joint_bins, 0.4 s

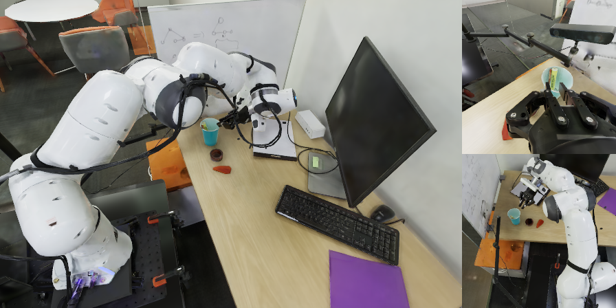R joints 24 49 -3 -77 45 89 41, 490 401 168, -67 48 -57, 58 81 1, 26. Camera 265 -341 821, 24 62 -74, 95 -31 4

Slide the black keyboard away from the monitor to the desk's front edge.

133 123 114 129 107 145 131 69
